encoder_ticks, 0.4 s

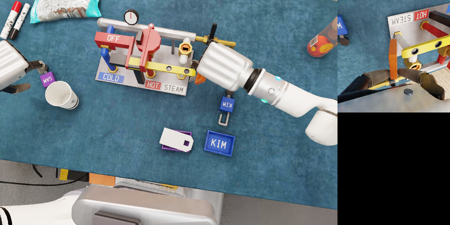R joints 54 -82 -11 -65 -108 79 -15, 396 -104 166, 36 24 -90, 14 94 31, 10, tips -4 79 123, -2 115 129, -9 86 77, -27 85 72, -46 91 69. L joints -18 -47 0 -102 112 67 10, 289 315 190, 16 -13 -98, 78 -59 21, 37, tips -2 67 135, 0 126 143, 10 86 85, 28 87 81, 46 93 78. Camera 127 -52 755, 22 4 -97, 15 -99 -1
2657,1118,1923,1310,822,2946,1881,10,-4,79,123,-2,115,129,-9,86,77,-27,85,72,-46,91,69,1846,1514,2051,892,3322,2815,2167,37,-2,67,135,0,126,143,10,86,85,28,87,81,46,93,78

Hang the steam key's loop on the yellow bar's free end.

2672,1132,1943,1220,867,2881,1814,0,-4,79,123,-2,115,128,-9,86,77,-27,85,72,-46,91,69,1846,1514,2051,892,3322,2815,2167,42,-2,67,135,0,126,143,10,86,85,28,87,81,46,93,78
